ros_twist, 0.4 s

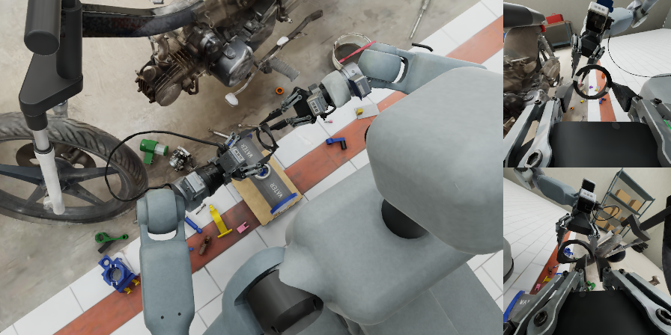R 311 26 485, 12 97 -20, 86 0 50, 18. L 286 44 473, 12 -96 -25, -99 -9 -14, 66. Camera 48 229 1376, 21 -13 -97, -53 -84 0

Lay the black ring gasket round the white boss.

right_twist: {linear: {x: -0.013, y: -0.092, z: 0.006}, angular: {x: 0.01, y: 0.05, z: 0.01}}
right_gripper: {position: 0.019}
left_twist: {linear: {x: -0.004, y: -0.009, z: -0.119}, angular: {x: 0.74, y: -0.28, z: -0.56}}
left_gripper: {position: 0.026}
